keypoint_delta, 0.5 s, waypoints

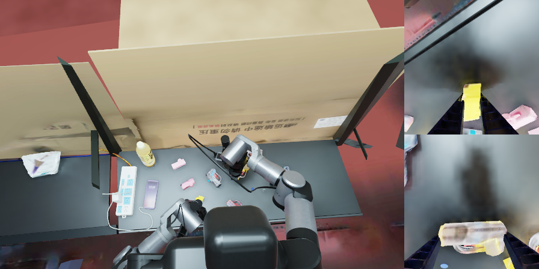R 177 1353 350, 10 99 -4, 40 0 92, 85. L -34 1350 175, 9 98 19, -90 0 44, 23. Camera 1367, 0 93 37, 100 0 0

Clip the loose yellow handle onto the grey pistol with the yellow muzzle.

R497467491499500540485501457 L500494497522500489480500507
